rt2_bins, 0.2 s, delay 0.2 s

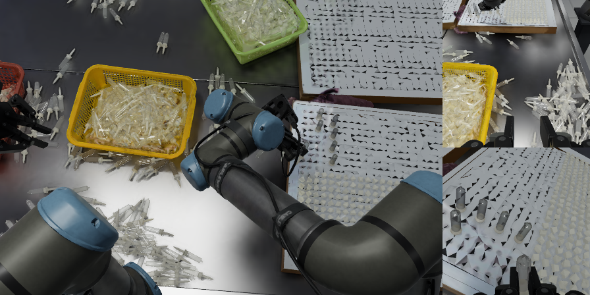R 526 -170 130, 4 -71 -70, -89 -34 30, 12. L 420 422 319, 0 -72 -69, -100 0 1, 29. Camera -24 -5 1273, 43 3 -90, 8 -100 0

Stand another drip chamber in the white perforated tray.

0 144 116 122 110 105 107 255 128 128 128 128 128 128 168
